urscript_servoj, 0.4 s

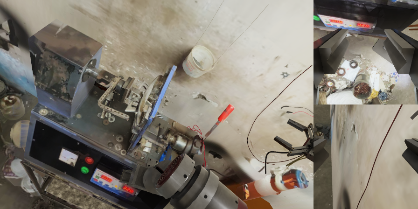R joints 14 -80 -70 -124 31 -15 -18, 250 -475 133, 92 0 -38, 14 -94 32, 82. L joints 11 87 -30 -70 -68 96 -23, 424 102 115, 6 -20 -98, -81 -59 7, 43. Camera 421 314 745, 22 -54 -81, -61 -72 31
servoj([0.2511, -1.3947, -1.2259, -2.1608, 0.5342, -0.2661, -0.3129]) # right
rq_move(3) # right
servoj([0.1967, 1.5244, -0.5176, -1.2257, -1.1888, 1.6802, -0.3983]) # left
rq_move(121) # left

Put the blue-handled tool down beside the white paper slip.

servoj([0.1848, 1.6749, -0.4984, -0.9116, -1.2138, 1.4544, -0.1402]) # left
rq_move(126) # left
